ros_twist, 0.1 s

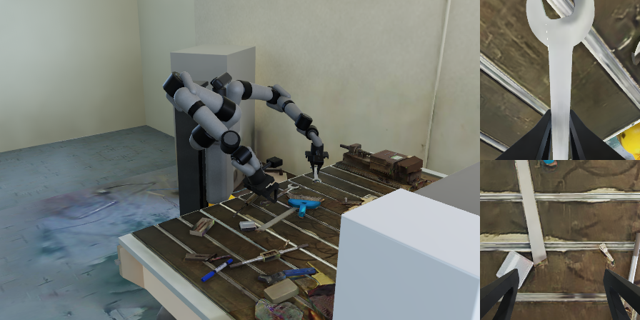R 293 -380 155, 31 39 -87, 77 -64 -1, 74. L 443 135 59, -1 -1 -100, -99 -12 1, 15. Base. Camera 492 -1821 822, -19 92 -34, 98 20 0

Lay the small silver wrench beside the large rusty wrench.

right_twist: {linear: {x: 0.000, y: 0.000, z: 0.000}, angular: {x: 0.00, y: 0.00, z: 0.00}}
right_gripper: {position: 0.075}
left_twist: {linear: {x: -0.117, y: -0.063, z: -0.009}, angular: {x: 0.00, y: 0.01, z: -0.47}}
left_gripper: {position: 0.000}
cmd_vel: {linear: {x: 0.000, y: 0.000}, angular: {z: 0.00}}
